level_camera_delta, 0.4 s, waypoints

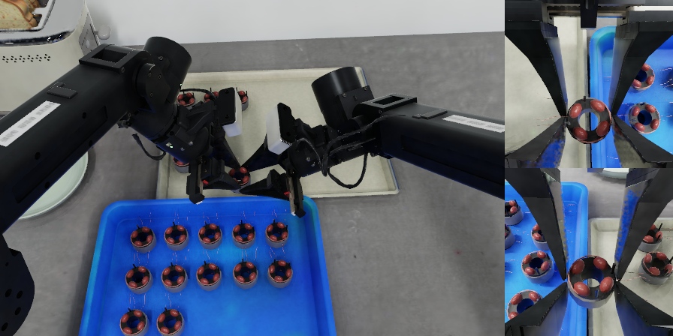R -8 534 364, -84 54 -4, -5 0 100, 35. L -29 520 364, 60 80 0, 4 -3 -100, 35. Camera 604, 0 81 59, 100 0 0

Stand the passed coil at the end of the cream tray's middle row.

R500502500499501498485 L500500500501500499512
